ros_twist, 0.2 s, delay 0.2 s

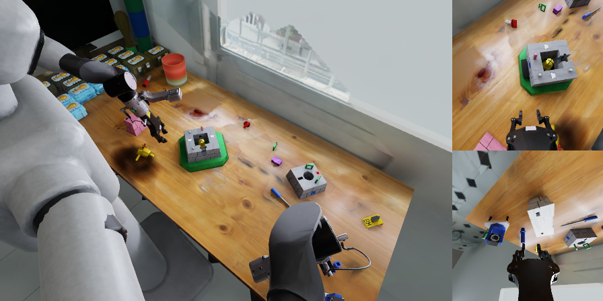R 332 -505 115, 39 -18 -91, 52 85 6, 33. L 338 162 42, 26 -23 -94, -65 -76 0, 41. Camera 49 -447 735, 45 43 -78, 69 -73 0

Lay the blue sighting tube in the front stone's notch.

right_twist: {linear: {x: 0.008, y: -0.032, z: -0.006}, angular: {x: -0.11, y: -0.06, z: 0.08}}
right_gripper: {position: 0.033}
left_twist: {linear: {x: 0.000, y: 0.000, z: 0.000}, angular: {x: 0.00, y: 0.00, z: 0.00}}
left_gripper: {position: 0.042}
